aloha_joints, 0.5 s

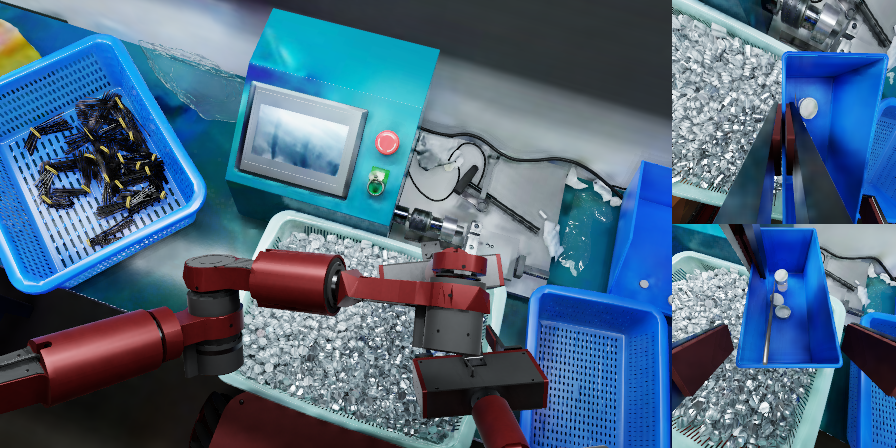R joints 122 -94 -106 -126 11 115 2, 396 -139 210, 62 28 -73, 41 -91 0, 92. L joints -138 -124 159 -66 -23 110 -103, 464 -74 210, 21 4 -98, 41 -91 5, 2. Camera 173 -26 1096, 35 12 -93, 33 -94 0
[-2.413, -2.159, 2.772, -1.156, -0.407, 1.915, -1.792, 0.03, 2.130, -1.634, -1.852, -2.203, 0.189, 2.001, 0.037, 1.00]

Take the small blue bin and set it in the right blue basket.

[-2.413, -2.159, 2.772, -1.156, -0.407, 1.915, -1.792, 0.00, 2.133, -1.636, -1.860, -2.189, 0.181, 1.999, 0.036, 0.57]
